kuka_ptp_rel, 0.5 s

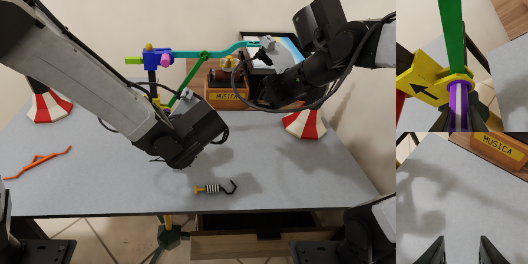R joints 20 67 50 -33 -10 -12, 294 -173 164, 53 38 -76, 58 -82 0, 29. L joints -64 108 53 -3 -69 -19, 302 54 94, 92 24 -31, 3 -82 -57, 14. Camera -166 -14 465, 75 -2 -66, -1 -100 3

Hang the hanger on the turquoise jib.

R: PTP_REL {A1 -0.15, A2 0.00, A3 -0.04, A4 -0.16, A5 -0.30, A6 -0.29}
R: GRIP(30.2)
L: PTP_REL {A1 -0.01, A2 -0.03, A3 0.05, A4 -0.08, A5 0.02, A6 0.05}
L: GRIP(33.3)
